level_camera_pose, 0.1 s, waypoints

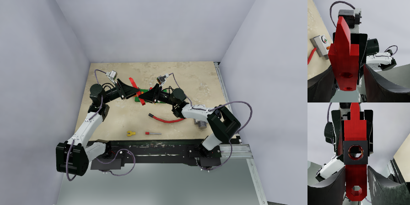R -73 662 402, -94 -22 24, -12 92 37, 34. L -97 644 424, 89 -5 46, 14 -92 -37, 47. Camera 966, -1 88 48, 100 1 0
R482665351406478524488592537034 L476661356589495546514408463047

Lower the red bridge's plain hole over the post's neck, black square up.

R482664350406476523485592537021 L463661351588495546515408463047
